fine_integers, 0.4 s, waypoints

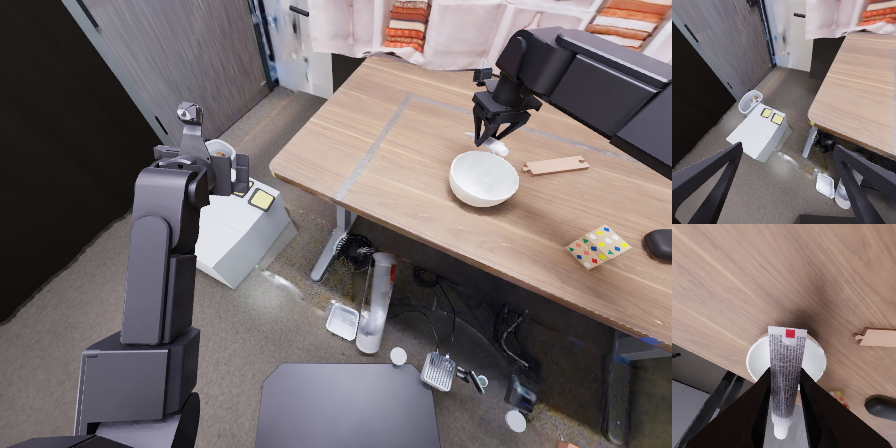R 665 -284 122, -7 0 -100, 21 -98 -2, 31. L 582 255 144, 84 6 -54, -2 -99 -13, 99. Base. Camera 215 22 518, 52 2 -85, 1 -100 -1
66488,-28359,12228,-31126,-3280,1025,3071,58242,25510,14372,-26676,1137,-14489,9921,0,0,0

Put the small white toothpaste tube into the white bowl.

63946,-28234,12066,-31210,-3521,1646,2531,58240,25497,14366,-26702,1135,-14466,9921,0,0,4
